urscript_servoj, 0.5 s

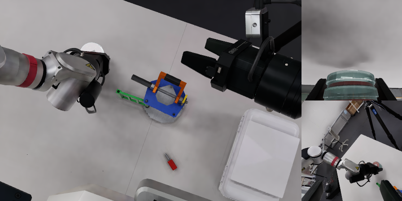R joints -57 -67 35 -116 -115 35 -86, 365 -5 461, 16 94 -31, 62 -34 -71, 87. L joints -69 53 -107 -85 13 43 146, 383 279 43, 49 12 -87, -25 97 -1, 72. Camera 165 19 1067, 15 5 -99, 33 -94 0
servoj([-0.9972, -1.1637, 0.6128, -2.0293, -2.0027, 0.6080, -1.4947]) # right
rq_move(4) # right
servoj([-1.2069, 0.9275, -1.8591, -1.4877, 0.2265, 0.7519, 2.5554]) # left
rq_move(47) # left

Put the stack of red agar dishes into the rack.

rq_move(0) # right
servoj([-1.1752, 0.9670, -1.8744, -1.5789, 0.1078, 0.7716, 2.5439]) # left
rq_move(97) # left
